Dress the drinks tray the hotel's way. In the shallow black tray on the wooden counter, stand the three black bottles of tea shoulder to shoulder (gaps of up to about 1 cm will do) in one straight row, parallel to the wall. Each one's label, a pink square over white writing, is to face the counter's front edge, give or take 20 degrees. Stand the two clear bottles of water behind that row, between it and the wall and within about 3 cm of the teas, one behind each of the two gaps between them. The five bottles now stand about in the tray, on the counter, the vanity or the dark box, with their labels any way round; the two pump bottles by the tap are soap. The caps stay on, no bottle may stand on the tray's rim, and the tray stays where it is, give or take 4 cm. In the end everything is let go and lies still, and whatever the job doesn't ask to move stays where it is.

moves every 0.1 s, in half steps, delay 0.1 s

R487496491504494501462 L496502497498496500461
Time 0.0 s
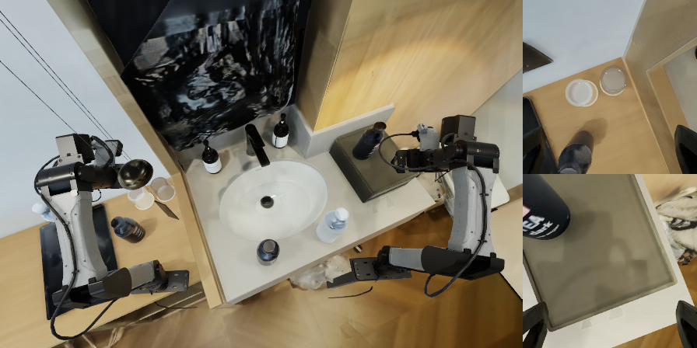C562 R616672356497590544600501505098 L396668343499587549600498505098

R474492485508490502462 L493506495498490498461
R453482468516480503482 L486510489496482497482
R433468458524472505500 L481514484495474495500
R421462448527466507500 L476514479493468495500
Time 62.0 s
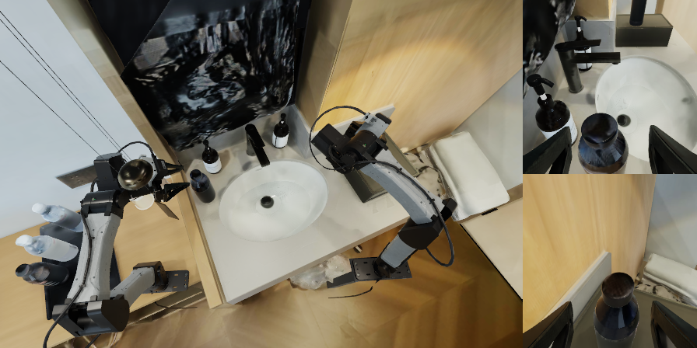C562 R583648372564522573575502434060 L443666342585531543544502410059

R510506502493502497500 L488540520489486512500
R510506502493502497500 L488542520488486512500
R510506502493502497500 L488542518488486512500
R510506500493502497500 L488540518489486512500
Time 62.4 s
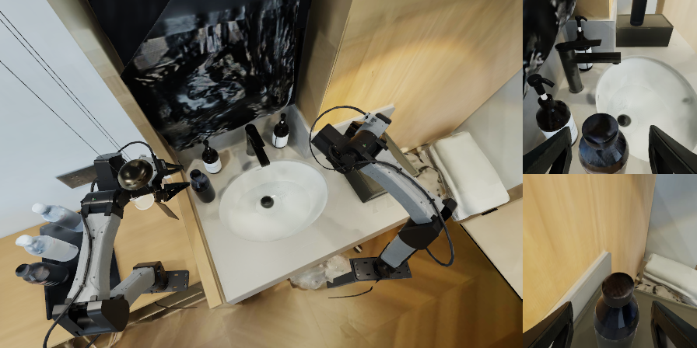C562 R583648372564522573575502434060 L443666342585531543545501411059

R510506502493502497500 L488540518489488514500
R508506502494502497500 L488540518489488514500
R508506502494502497500 L488538518489488514500
R508504502494502497500 L488538518489488512500
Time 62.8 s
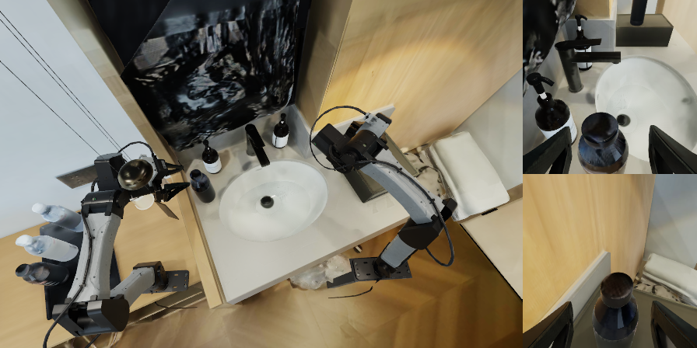C562 R584648372565522573575502434060 L443666342585532543545501411059

R508504502494502497500 L488536518491488513500
R506504501494502497500 L488536518491488513500
R506504501 L488536518491488513500
R504504503 L488536518491488513500
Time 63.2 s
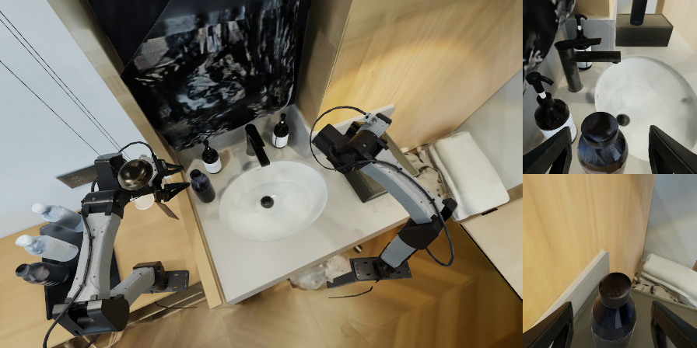C562 R584648371565522573575500433060 L443666342585532542545500411059

R503504505 L488536518491488513500
R503504505 L489534516491488513500
R503504505 L489530514494488511500
R504504503 L490520510494490509500
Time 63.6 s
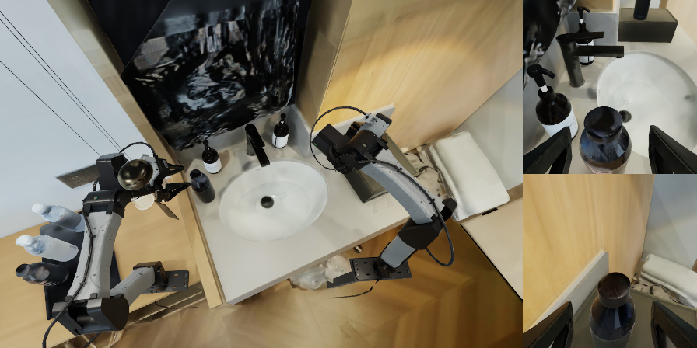C562 R584648371565522573575500433060 L442668343583535544546500411059

R504504503 L492514509497492507500
R501504504 L493510507497494506500
R501504504 L493510507497494506500
R501504504 L493508507497494506500
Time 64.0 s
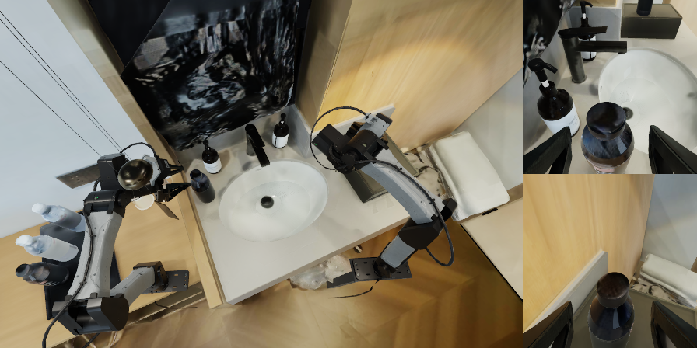C562 R585649371565522572574499433060 L442670343582536544548500412059

R501504504 L493508507497494506500
R501504504 L495508507497494506500
R501504504 L495508505497494504500
R499502504 L495508505497496504500
R499502504 L493508505499496504500
R499502504 L493508505499496504500
R499502504 L495508505497496504500
R499502504 L495506505497496504500
R499502504 L493506505497496504500
R499502504 L493506505499496504500
R497502504 L493506505499496504500
R497504504 L493506505499496504500
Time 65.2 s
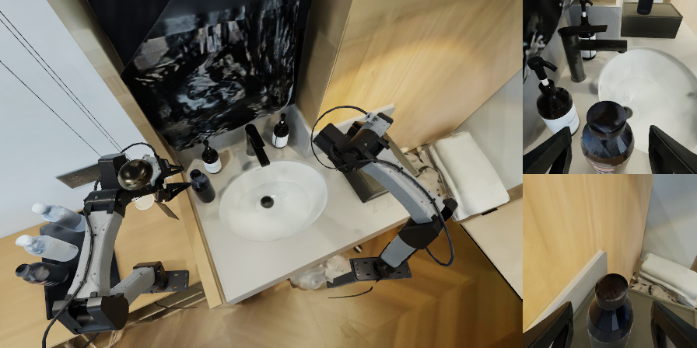C562 R585648371565523572574499433060 L442670343582537544548499412059

R497504504 L495506505499496504500
R497504504 L493506505499496504500
R497504504 L493506505499496504500
R497506504 L498512508499496504500
R497504504 L511528518499496506500
R497504504 L526548525497496506500
R497504504 L535564529493492505500
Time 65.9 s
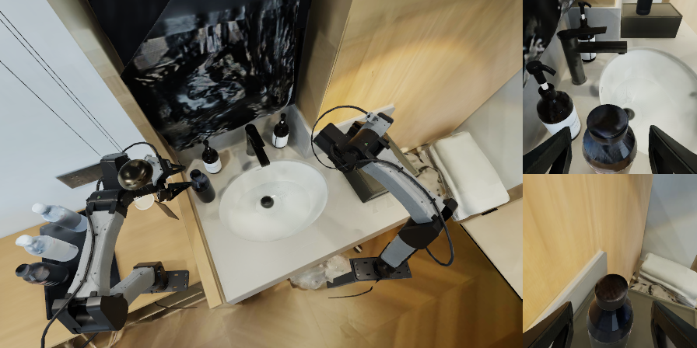C562 R585648372566523572574500433060 L444671345583535544546502411059

R497504504 L533566527489490504500
R497504504 L522554523487486504500
R497504504 L505536517489486504500
R496504501 L495520513491486502500
